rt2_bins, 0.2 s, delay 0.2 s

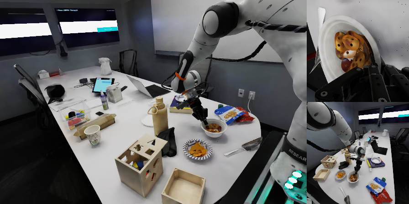R 433 -179 60, -61 4 -79, 78 -14 -61, 8. Camera 19 524 594, 72 -55 -42, -64 -76 -10

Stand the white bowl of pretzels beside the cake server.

0 126 129 128 128 128 128 141
